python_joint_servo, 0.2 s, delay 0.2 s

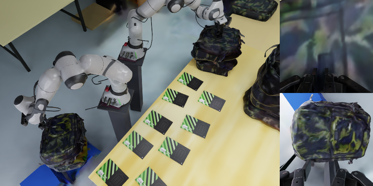R joints -119 42 -28 -110 28 139 -12, -489 -579 132, 8 6 -100, -46 89 2, 49. L joints 18 46 8 -85 -34 142 64, 719 542 224, 33 -13 -93, -30 -95 3, 17. Camera 411 -1104 1517, -17 56 -81, 97 24 -4
right.servo_j([-2.079, 0.733, -0.484, -1.917, 0.496, 2.424, -0.211])
right.gripper.move(0.049)
left.servo_j([0.315, 0.802, 0.141, -1.492, -0.585, 2.474, 1.125])
left.gripper.move(0.017)

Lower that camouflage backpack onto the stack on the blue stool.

right.servo_j([-2.066, 0.690, -0.481, -1.984, 0.516, 2.434, -0.250])
left.servo_j([0.296, 0.700, 0.168, -1.523, -0.557, 2.434, 1.079])
left.gripper.move(0.000)
